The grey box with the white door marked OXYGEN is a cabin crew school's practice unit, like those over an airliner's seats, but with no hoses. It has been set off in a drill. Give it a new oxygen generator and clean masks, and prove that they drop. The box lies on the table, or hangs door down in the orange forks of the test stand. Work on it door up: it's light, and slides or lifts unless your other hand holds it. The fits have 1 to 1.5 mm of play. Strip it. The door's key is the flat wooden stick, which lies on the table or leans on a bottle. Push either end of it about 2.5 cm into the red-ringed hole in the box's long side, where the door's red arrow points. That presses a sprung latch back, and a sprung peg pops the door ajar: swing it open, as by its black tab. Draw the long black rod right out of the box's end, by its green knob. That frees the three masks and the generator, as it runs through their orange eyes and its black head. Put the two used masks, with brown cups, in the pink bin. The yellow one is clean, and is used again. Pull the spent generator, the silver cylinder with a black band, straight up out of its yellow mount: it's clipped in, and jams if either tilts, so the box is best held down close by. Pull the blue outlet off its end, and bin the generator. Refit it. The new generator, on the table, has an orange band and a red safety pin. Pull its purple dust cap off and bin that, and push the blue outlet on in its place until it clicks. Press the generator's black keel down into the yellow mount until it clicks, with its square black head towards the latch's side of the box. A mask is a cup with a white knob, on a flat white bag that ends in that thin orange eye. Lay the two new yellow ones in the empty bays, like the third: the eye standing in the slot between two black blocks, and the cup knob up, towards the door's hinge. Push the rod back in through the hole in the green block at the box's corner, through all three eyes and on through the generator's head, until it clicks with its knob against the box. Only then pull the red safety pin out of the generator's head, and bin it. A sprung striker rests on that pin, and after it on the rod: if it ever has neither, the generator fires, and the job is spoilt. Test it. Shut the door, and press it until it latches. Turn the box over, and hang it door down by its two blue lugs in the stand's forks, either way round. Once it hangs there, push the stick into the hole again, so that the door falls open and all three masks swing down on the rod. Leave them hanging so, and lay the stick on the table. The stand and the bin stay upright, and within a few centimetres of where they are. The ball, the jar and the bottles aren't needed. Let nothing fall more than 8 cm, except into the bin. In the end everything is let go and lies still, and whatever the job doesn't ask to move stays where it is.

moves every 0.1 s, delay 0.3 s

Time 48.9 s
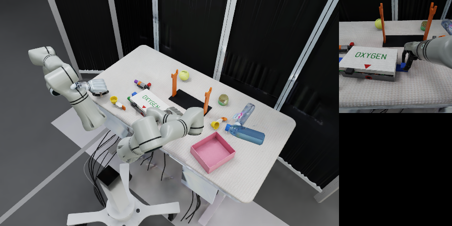C552 R504788462444580519558521579028e535710398 L401791515498600499593502536011e364688481

R502501499 L500501498
R502501500 L500502498
R502501500 L500502497
R502501499 L500501497
R502501499 L502479496499500499500
R502501500 L505458494499500498500
R502501500 L515464490499501494500
R502501499 L523482483498501491500
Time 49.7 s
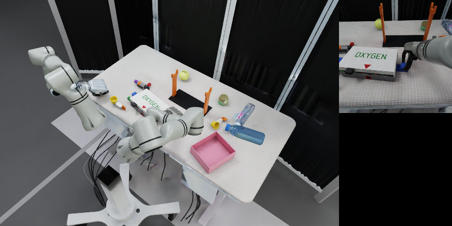C552 R504788462444580519558521579028e535710398 L402790514499600499593502537014e364687481

R502501499 L529491477497500490500
R502501500 L518495485498500494500
R502501499 L519496485498500493500
R502501499 L524494481497500491500
R502501500 L531493476496500489500
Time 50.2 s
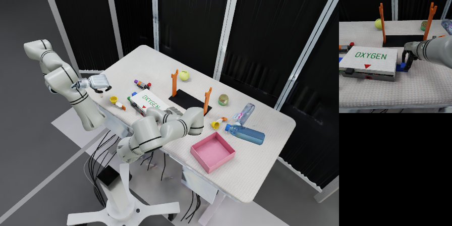C552 R504788462444580519558521579028e535710398 L411777509510599497593492537014e363680482

R502501500 L519496485498500493500
R502501499 L519498484498500493500
R502501499 L525497480497500491500
R502501500 L531496475496500489500
R502501500 L519498484498500493500
